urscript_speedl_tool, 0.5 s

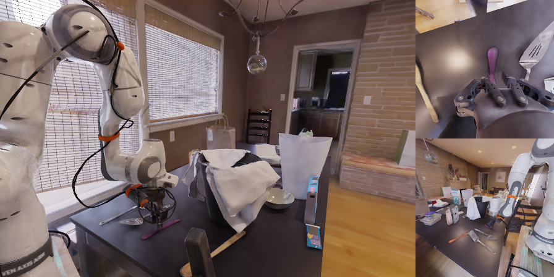R -194 508 718, 1 100 2, -69 -1 73, 42. Camera 537, 0 21 98, 100 -2 0

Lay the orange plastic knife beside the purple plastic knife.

speedl(in_tool([-0.066, 0.111, -0.053, -0.02, -0.02, -0.50]), a=5)
rq_move(134)
